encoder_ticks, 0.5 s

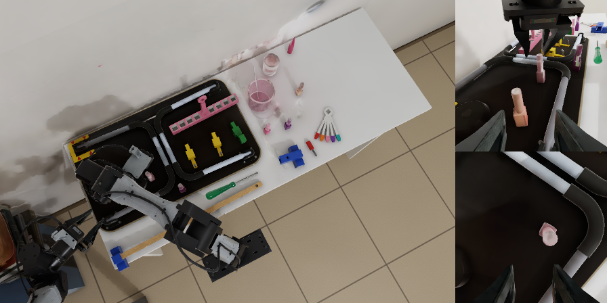R joints 35 108 90 -66 19 90, 340 -81 117, 26 -22 -94, -81 -57 -9, 34. L joints -7 84 18 47 57 22, 283 75 125, 41 -89 -18, -91 -40 -10, 44. Camera 15 -224 1249, 23 -12 -97, -45 -89 0
2446,3277,3070,1293,2269,3069,34,1974,3003,2248,2579,2700,2303,44

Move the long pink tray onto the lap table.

2366,3063,2728,1729,2406,2714,34,1974,3003,2248,2579,2700,2303,44
